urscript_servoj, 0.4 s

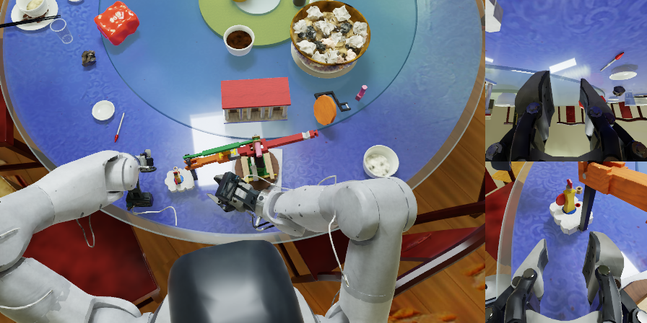R joints -139 91 107 -123 34 -2 -51, 369 72 116, 36 88 -31, 93 -38 0, 40. L joints -55 -54 77 -117 117 -23 9, 459 284 106, 49 0 -87, -4 100 -2, 28. Camera 58 -22 1139, 36 1 -93, 1 -100 -1
servoj([-2.4177, 1.5820, 1.8744, -2.1432, 0.5919, -0.0328, -0.8920]) # right
rq_move(175) # right
servoj([-0.9560, -0.9354, 1.3389, -2.0497, 2.0428, -0.4029, 0.1495]) # left
rq_move(198) # left

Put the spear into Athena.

rq_move(173) # right
servoj([-0.8349, -0.9302, 1.4009, -1.8292, 2.1844, -0.2093, 0.2227]) # left
rq_move(196) # left
